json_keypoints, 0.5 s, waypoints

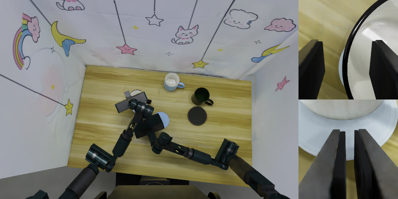R 417 57 26, 69 24 -68, 34 -94 1, 4. L 475 125 90, 27 14 -95, 41 -91 -1, 30. Camera 224 25 1170, 23 0 -97, -1 -100 0
{"right": {"points": [334.0, 28.4, 107.7, 413.0, 68.7, 26.0, 421.3, 45.6, 26.3]}, "left": {"points": [441.8, 108.5, 204.3, 484.8, 102.2, 89.7, 464.2, 147.5, 90.3]}}

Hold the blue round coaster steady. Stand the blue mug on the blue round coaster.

{"right": {"points": [382.4, -47.3, 152.1, 443.5, -10.0, 50.6, 458.4, -72.4, 57.1]}, "left": {"points": [374.5, 99.0, 242.7, 431.6, 77.9, 137.7, 424.9, 113.3, 133.2]}}
